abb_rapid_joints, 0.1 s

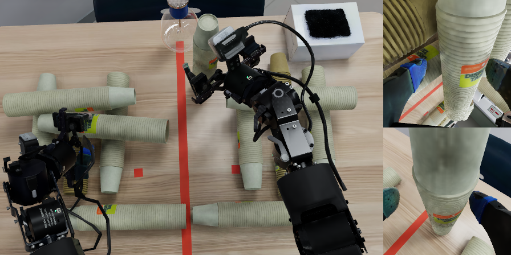R joints 39 12 -25 48 19 26 -14, 484 -52 178, 73 54 -42, 60 -80 0, 77. L joints -15 -1 -25 69 -60 32 48, 370 190 78, 64 -29 -71, 73 -7 68, 67. Camera 131 -12 818, 31 -2 -95, -5 -100 0
T_ROB_R: MoveAbsJ [38.8,12.0,-24.9,48.1,19.0,26.1,-14.4], vmax, fine, tool0;
T_ROB_R: g_MoveTo 77.4;
T_ROB_L: MoveAbsJ [-15.1,-1.1,-24.8,69.0,-60.4,31.8,48.4], vmax, fine, tool0;
T_ROB_L: g_MoveTo 66.5;

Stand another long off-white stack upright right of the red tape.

T_ROB_R: MoveAbsJ [31.7,17.3,-21.8,62.1,22.7,25.7,-20.6], vmax, fine, tool0;
T_ROB_R: g_MoveTo 70.9;
T_ROB_L: MoveAbsJ [-17.4,-1.0,-24.3,65.6,-60.3,30.7,47.1], vmax, fine, tool0;
T_ROB_L: g_MoveTo 40.1;
